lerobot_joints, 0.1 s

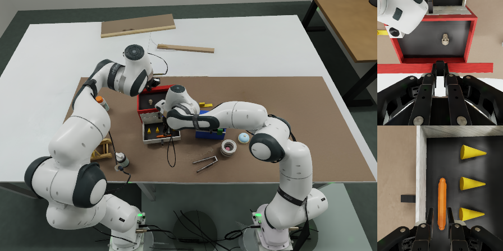R joints 18 39 36 -88 -5 126 -48, 441 190 69, -14 26 -96, 98 15 -11, 21. L joints -29 -11 9 -114 12 121 151, 566 255 319, 34 4 -94, -12 99 0, 13. Camera -143 49 1130, 51 0 -86, 0 -100 -1
{"right_j1.pos": 17.5, "right_j2.pos": 38.7, "right_j3.pos": 36.1, "right_j4.pos": -87.8, "right_j5.pos": -5.4, "right_j6.pos": 125.7, "right_j7.pos": -47.6, "right_grip.pos": 24, "left_j1.pos": -28.8, "left_j2.pos": -11.4, "left_j3.pos": 9.0, "left_j4.pos": -114.1, "left_j5.pos": 12.3, "left_j6.pos": 121.3, "left_j7.pos": 151.1, "left_grip.pos": 15}

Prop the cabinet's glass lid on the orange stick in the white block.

{"right_j1.pos": 18.5, "right_j2.pos": 40.2, "right_j3.pos": 35.0, "right_j4.pos": -89.2, "right_j5.pos": -6.7, "right_j6.pos": 129.8, "right_j7.pos": -46.9, "right_grip.pos": 25, "left_j1.pos": -28.8, "left_j2.pos": -11.4, "left_j3.pos": 9.0, "left_j4.pos": -114.1, "left_j5.pos": 12.3, "left_j6.pos": 121.3, "left_j7.pos": 151.1, "left_grip.pos": 0}
